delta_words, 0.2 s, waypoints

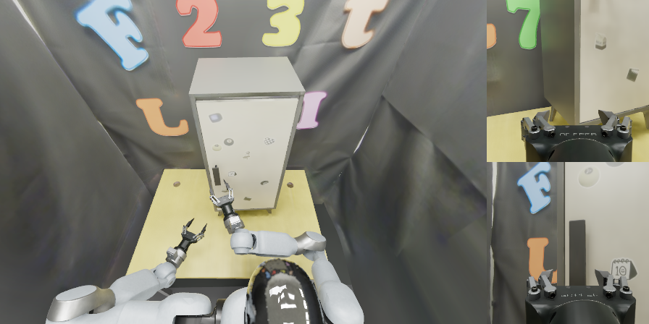R -125 767 558, -40 -18 90, 91 0 40, 68. L -239 1027 484, 38 12 92, 92 0 -38, 81. Camera 1266, 0 74 67, 100 0 0

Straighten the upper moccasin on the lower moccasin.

R right 5 down 3 near 16 tipaway 0 open 1 L open 1
